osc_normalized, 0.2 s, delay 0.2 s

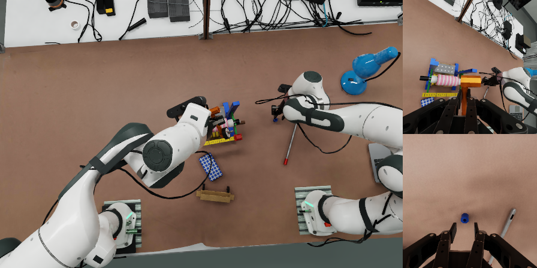R 462 -361 54, -25 5 -97, -23 -97 0, 40. L 388 18 454, 38 -41 -83, 17 -85 50, 14. Camera 237 72 1203, 14 -1 -99, -7 -100 0

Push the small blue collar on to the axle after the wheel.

[-0.011, 0.004, -0.036, 0.000, 0.000, 0.000, 0.09, 0.000, 0.000, 0.000, 0.000, 0.000, 0.000, 1.00]
